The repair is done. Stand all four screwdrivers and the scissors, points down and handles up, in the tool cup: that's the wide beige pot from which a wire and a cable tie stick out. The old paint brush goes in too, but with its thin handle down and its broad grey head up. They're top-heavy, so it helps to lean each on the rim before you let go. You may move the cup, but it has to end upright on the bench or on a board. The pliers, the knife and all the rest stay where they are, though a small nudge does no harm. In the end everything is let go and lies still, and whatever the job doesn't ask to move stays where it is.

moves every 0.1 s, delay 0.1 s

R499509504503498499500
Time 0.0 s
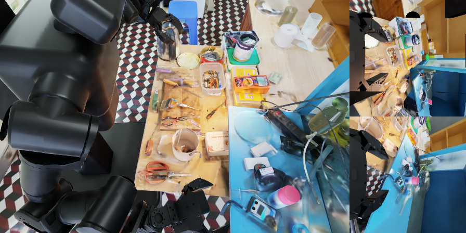C559 R535664270577557527531503405108e410652272 L507666461576557469461502408108e395648430

R497517507505496498500
R485534514509495498500
R487525511506497499500e471485502 Le500500500
R481533514507498501500e469480497
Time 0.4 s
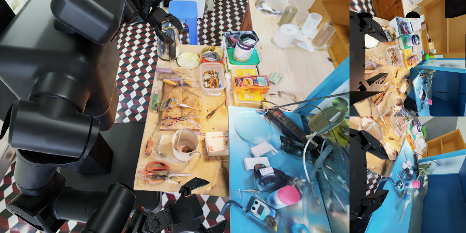C559 R534671274578551535536508407108e403650276 L507666461576557469461502408108e395648430

R488520511504497499500e479485493 Le500500500
R490517504503499502500e488490492 Le500500500
R481519515503499501500
R482518514e480484499 Le500500500
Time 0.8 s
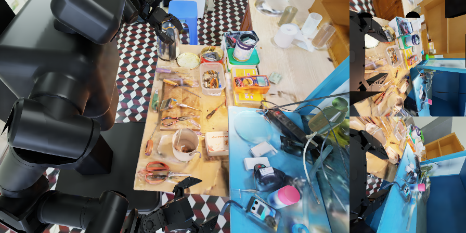C559 R530677279578548540539513409108e395644274 L507666461576557469461502408108e395648430

R470532522504500504500e474477501
R481519515e482482495 Le500500500
R468530523502503506500
R460533530500505505500
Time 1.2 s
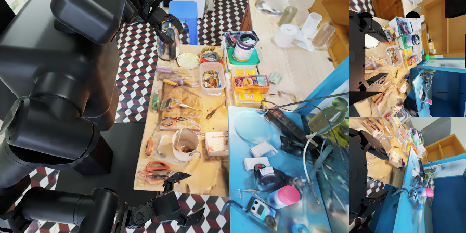C559 R521686285577549541538517409108e386636275 L507666461576557469461502408108e395648430

R448541540498509510500e466463518
R447541538495513512500e471462512
R448535542494513513500
R449536541493516514500
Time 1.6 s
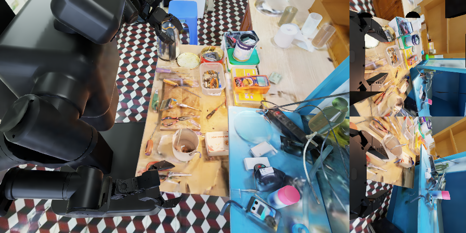C559 R503702297575561524520513403108e375625282 L507666461576557469461502408108e395648430

R456532537493516513500e493489510
R458532536493514512500e500500504
R469527529494509508500
R486514520499503503500e504507495 Le500500500
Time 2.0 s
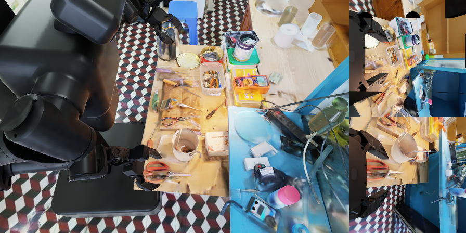C559 R485715309566575499496502400108e372620288 L507666461576557469461502408108e395648430

R498503506e505507483 Le500500500
R502499501e505506481 Le500500500
R494508506499501501500
R494508506
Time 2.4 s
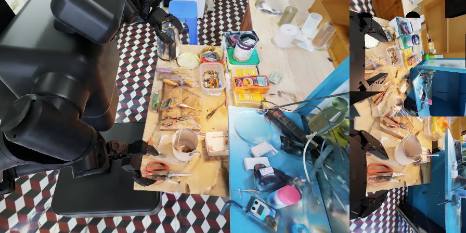C559 R483718312565576496494501400108e374622285 L507666461576557469461502408108e395648430

R497505505e503504498
R502500500e503504495
hold
hold
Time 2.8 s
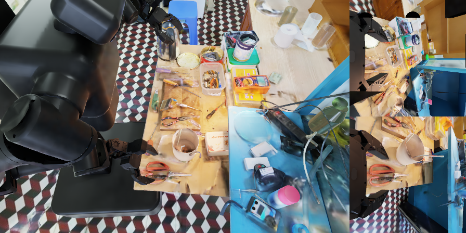C559 R481720313564577496493500400108e374624284 L507666461576557469461502408108e395648430

hold
R504507500
R507514500499499501500
R510522498499498500500e517522485
R513527498e522525479
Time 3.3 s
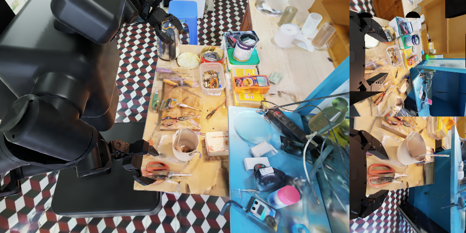C559 R483724313564577496493500400108e377627284 L507666461576557469461502408108e395648430

R512527498499497500500
R511522500
R507515499
R505511498e515511482
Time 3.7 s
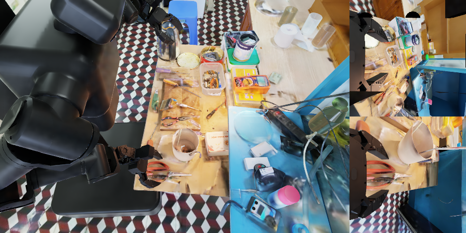C559 R486733313564577497496499400108e383635279 L507666461576557469461502408108e395648430

R503505500501500500471e512508481
R503501501500498499471
R501499501500500499474
R501500500500500500476
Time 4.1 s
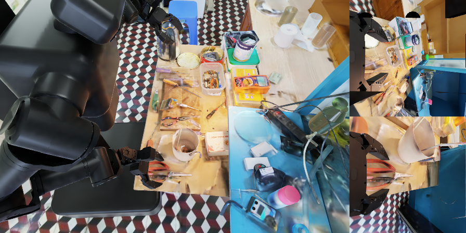C559 R487735312564577497496500400103e387637275 L507666461576557469461502408108e395648430

R501500500500500500476
R501500500500500500476
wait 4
R500491500501501499490
R499482500
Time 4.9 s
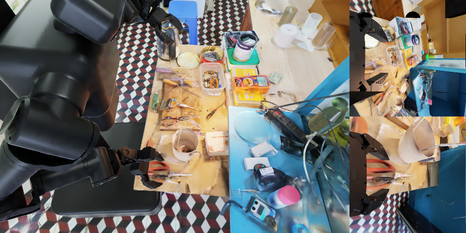C559 R487735312564577497496500400103e386636275 L507666461576557469461502408108e395648430

R500463503506507494490e491486489
R502449506510512490490e487481490
R503439513518518486490
R501462510513512491490e490488499 Le500500500
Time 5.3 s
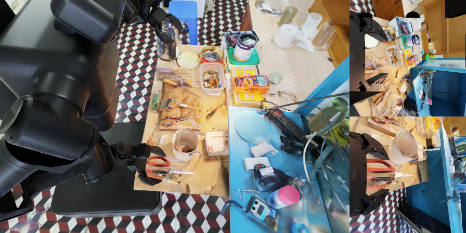C559 R490718314572569496483512402103e383632272 L507666461576557469461502408108e395648430

R495491504504504498490e503499489 Le500500500
Re510505483 Le500500500
Re510505485 Le500500500
R501499502e510504486 Le500500500
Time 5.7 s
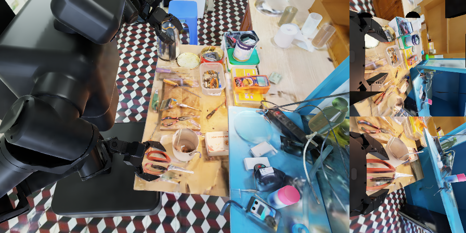C559 R489713315575566496476520405103e383631269 L507666461576557469461502408108e395648430

R501499501e510504486 Le500500500
R501499501e510504486 Le500500500
R501499501e511504487 Le500500500
R501499502e511504487 Le500500500
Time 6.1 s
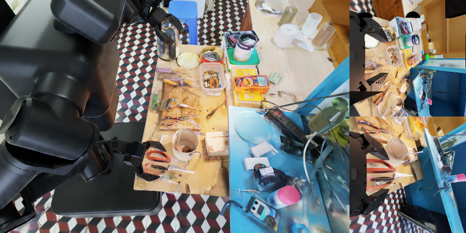C559 R489713315575566496477520405103e387632265 L507666461576557469461502408108e395648430

R505470507511509492490
R505470507511509492490e495497504 Le500500500
R498489505505504498490e503501497 Le500500500
R498500501e510504490 Le500500500
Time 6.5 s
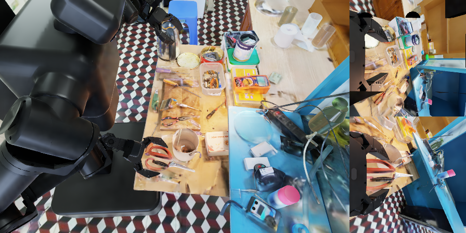C559 R491705317579561495471531410103e388633263 L507666461576557469461502408108e395648430

Re512505489 Le500500500
Re512505489 Le500500500
Re513505489 Le500500500
Re513505490 Le500500500
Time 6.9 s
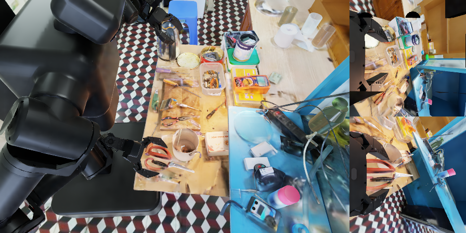C559 R490705317579561495470531410103e392635259 L507666461576557469461502408108e395648430

Re513504490 Le500500500
Re513504491 Le500500500
hold
hold
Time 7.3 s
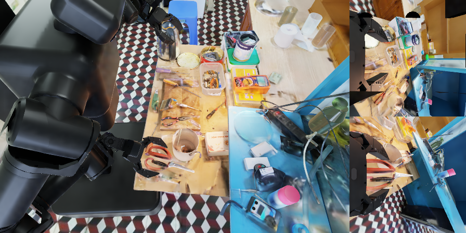C559 R490705317579561495470532410103e397637256 L507666461576557469461502408108e395648430

hold
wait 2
R510498498497497499490
R520496497495495498490
R531491495487487495490
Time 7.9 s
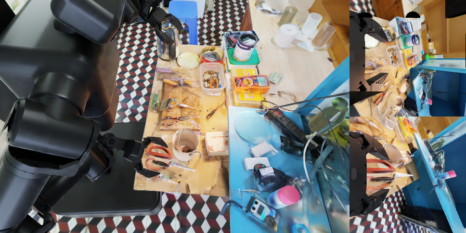C559 R492705317580560496473529408103e400637254 L507666461576557469461502408108e395648430

R535489494480480493490
R534488493475475490490
R530488496472473489490e529492472
R524488498471472489490e528488473
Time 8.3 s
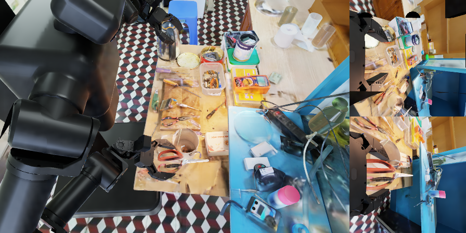C559 R504702315585552504504501400103e411636244 L507666461576557469461502408108e395648430

R521487499472472489490
R518486500472472489490
R516486502472472489490
R513485504472471489490
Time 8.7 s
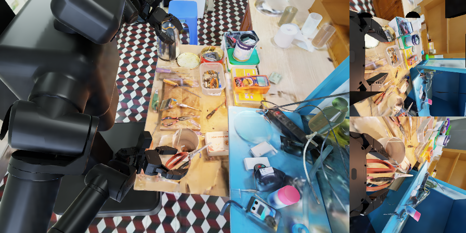C559 R512698315588544520540458419103e423630233 L507666461576557469461502408108e395648430

R512485504472471489490
R510484505472472489490
R509484506472472489490
R507483507473472488490
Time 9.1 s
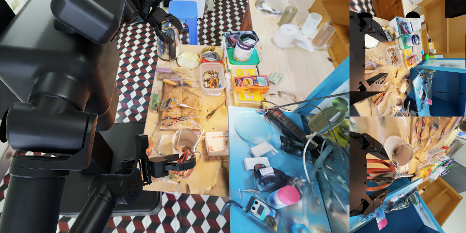C559 R516693317581543539557425465104e435620225 L507666461576557469461502408108e395648430

R507483507473472488490
R505483507473472488490
R506481508473472488490
R504481509473471488490
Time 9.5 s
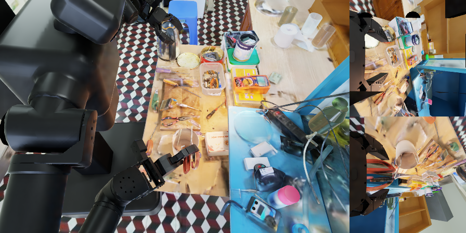C559 R517687321569550553546414522104e444608220 L507666461576557469461502408108e395648430

R504479510474471487490
R505477511474472486490
R505475513474472486490
R504473515474471485490
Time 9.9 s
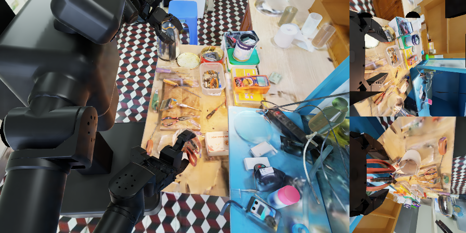C559 R516681325554562557513427567104e449599218 L507666461576557469461502408108e395648430

R504471517475471484490
R502469522476473484490
R500468525477474483490
R497472530481479483490
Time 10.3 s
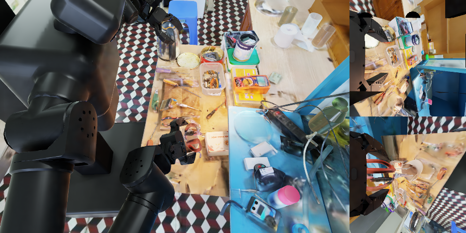C559 R514673331544575549469461587104e455604221 L507666461576557469461502408108e395648430

R495479532483484484490e537558537
R491493529489491490490e526550535
R493501525496497493490
R495504512498499497490
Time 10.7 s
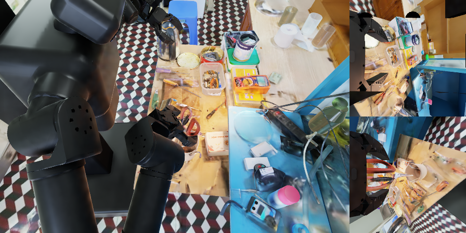C559 R513668340550577540449489585104e466622232 L507666461576557469461502408108e395648430

R494501507
R499500502
hold
hold
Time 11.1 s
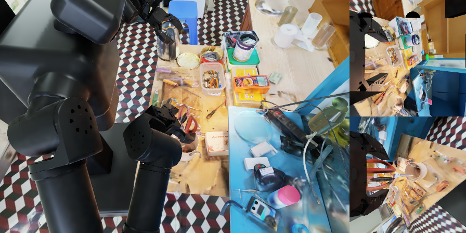C559 R511669342550577540448490585104e467626235 L507666461576557469461502408108e395648430

hold
R501506501501500501490
R502513502
R502525499500500504490
R501533500501500506490
R503537498500500505490
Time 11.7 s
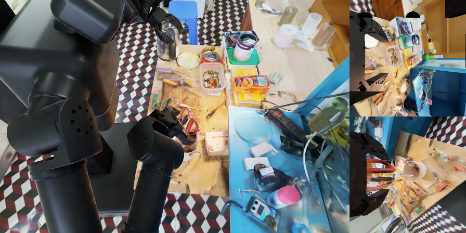C559 R512674343549577541448488584104e466627235 L507666461576557469461502408108e395648430

R501538499500500506490
R501538499501500506490
R502538499501499506490
R503534498500499507490
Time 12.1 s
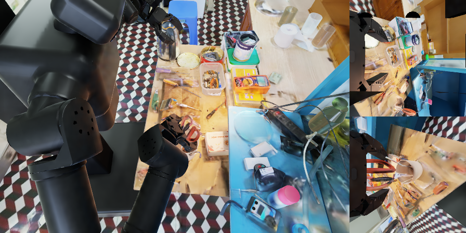C559 R514690343542580543448482584104e464630236 L507666461576557469461502408108e395648430

R505529499500500507490
R507521500501499506490
R507517499501499506490
R507511499501500505490
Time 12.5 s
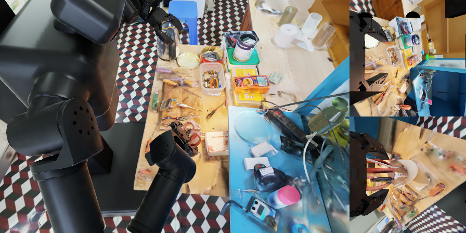C559 R515701342533584544449477583104e465632239 L507666461576557469461502408108e395648430

R505508500501500504490
R502503500501499502514
R501499499
hold
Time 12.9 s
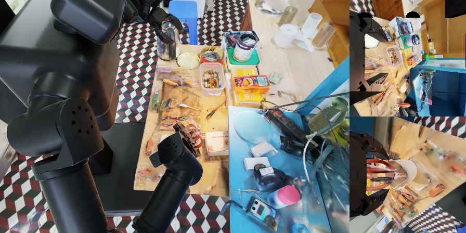C559 R517704342528584545449473582105e467632240 L507666461576557469461502408108e395648430

hold
hold
hold
hold
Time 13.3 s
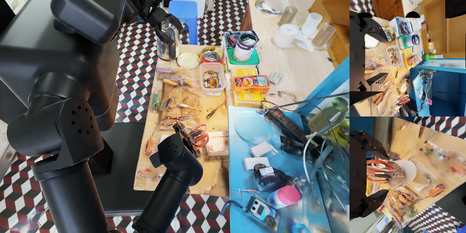C559 R517704342528584545449473582107e467632240 L507666461576557469461502408108e395648430

hold
hold
R498494497499501501500
R496489494
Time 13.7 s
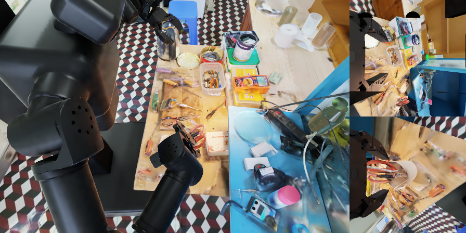C559 R516703342528585545450473582107e467631239 L507666461576557469461502408108e395648430

R492482487501503502500
R487478480502506505500 Le492492507
R480483478505514513500 L497510492498500502500e487488504
R475489479508520519500 L492523485497500506500
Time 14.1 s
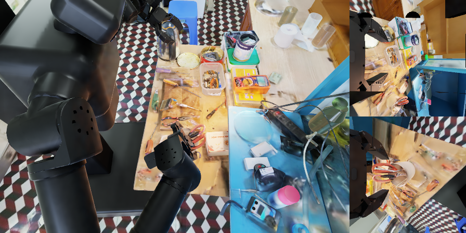C559 R512695337526585546458467585107e464626233 L508666461576557469461501408108e394647430

R469499483508525524500 L490533466496500507490
R467504489509528526500 L490538452497499508490
R464509495508529527493 L491539440498499508476e474482480
R462511498507529528493 L492537435499499507480e473477484
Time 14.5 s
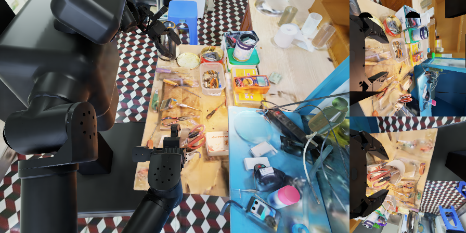C559 R501693332515585551506448585107e454618225 L504680447571563469464495407099e388644424

R460513502506529528486 L490538432500498508470
R460514503506530528488 L492537432502496507479
R459515506505531528484 L494535432503496506474e485485487
R459517507504531527489 L493535432503495506482e490488496
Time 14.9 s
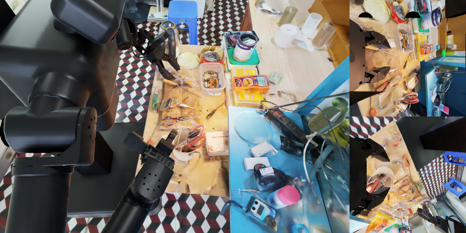C559 R488697333505583555561454565093e446615223 L502695423567571477471496404067e380637416

R458518511504532526484e469518507 L493530445504496506485
R458521512503532525488e464523512 L495523456503497504492
R462524513503533524487 L499511477e502501507
R466527512502533522492 L499504488e501499518
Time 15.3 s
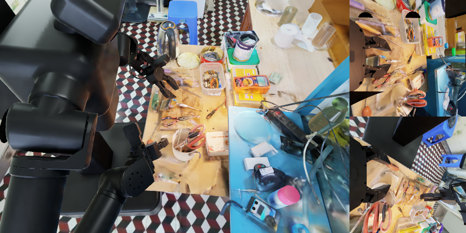C559 R474705336503582557595479525077e435621226 L500706405563576486477501403050e378635414

R475524509501527516495
R481521507501521512500
R490513502501511507500 Le501499511
R494505500500503503500 Le501499511
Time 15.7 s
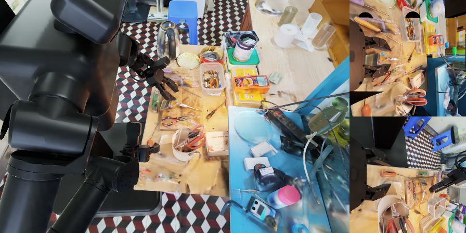C559 R466714340507582558599499490071e422629233 L500707404563576486477500403050e378635418

hold
R498501500
R498500501
R498501501
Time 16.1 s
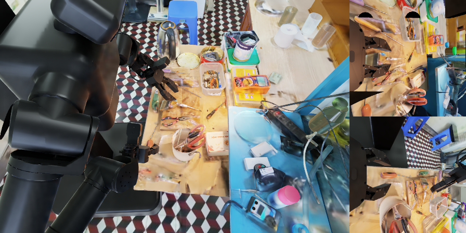C559 R466715340507582557599500488071e421630233 L500707404563576486477500403050e379635420

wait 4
L502508499500499501500
L505516498500499503500
L509526495500499504490e519518512
L514530494500499503490e523520515
L511529494500500502491
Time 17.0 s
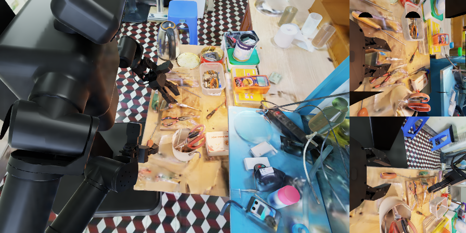C559 R466715340506582557599501488071e421630234 L502714403560579487479500402045e383639422

L509525494500500501495
L506518496e512507511
L505512498e510504515
L502507500500500500461
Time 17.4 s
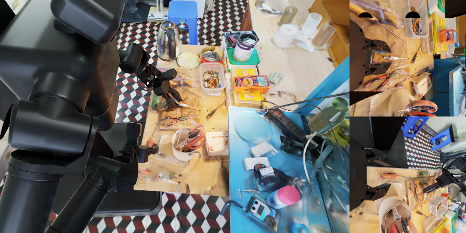C559 R466715340506582557599501488071e421630234 L506723402559580488479500402038e388644425

L500503498499500500462
L498502497499500501472
L497503498500500502486
L497503498500500501486
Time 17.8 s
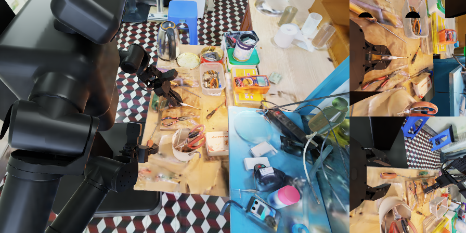C559 R466715340506582557599501488071e421630234 L507723402560579488479500402015e389644427

L498503498500500501486
L498503498
L498503499
L497503499
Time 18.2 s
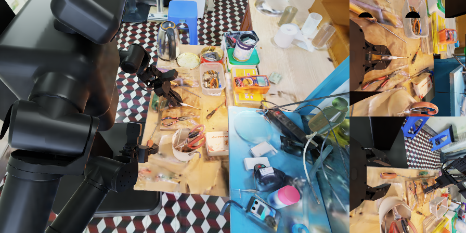C559 R466715340506582557599501488071e421630234 L507723402559580488479501402015e389645427

L497503499
L497503499
L498503499
L498503499
L498503499
L498503499
L498503499
L498503499
L498503499
L498503499
L497495497499501500490
L496488495500503500490
L499469491504511495490
L505453488508518489490e499480541
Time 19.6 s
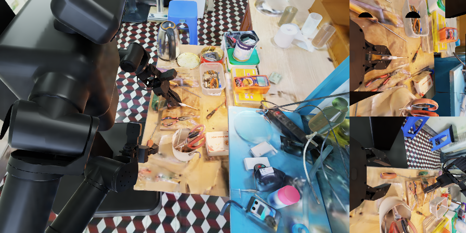C559 R466715340506582557599501488071e421630234 L505722401558580487478500402015e389644428

L505448480512526484490e505472557
L503450476515532481490
L501457472516534480490
L500462472517534480490
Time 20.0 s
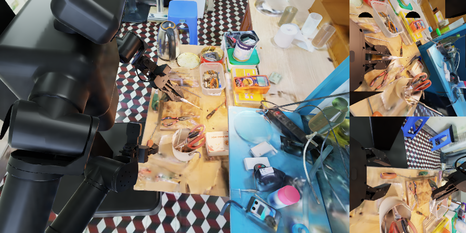C559 R466715340506582557599501488071e421630234 L507701394569568476445529422015e393632451

L498467472518533480490
L499469472518533479490
L498473472518533479490
L499474473519532478490e539481525
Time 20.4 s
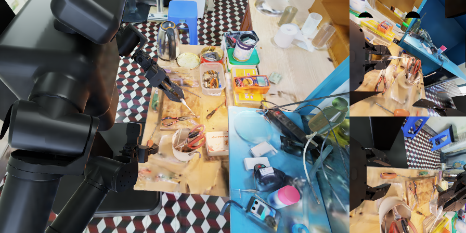C559 R466715340506582557599501488071e421630234 L508688384573555459432565467015e408620471

L499476473519531478490e536485518
L499478474520530478490
L500480474521530478490
L499480473521530478490
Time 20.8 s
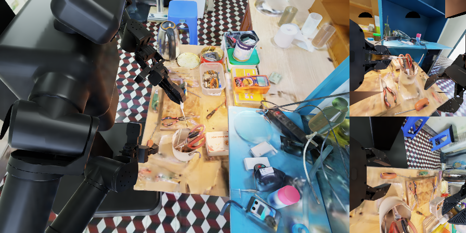C559 R466715340506582557599501488071e421630234 L507679374567548443453587518015e424614479

L500482475522529478490
L501483476522529478490
L502484475523529478490
L504484476524528478490
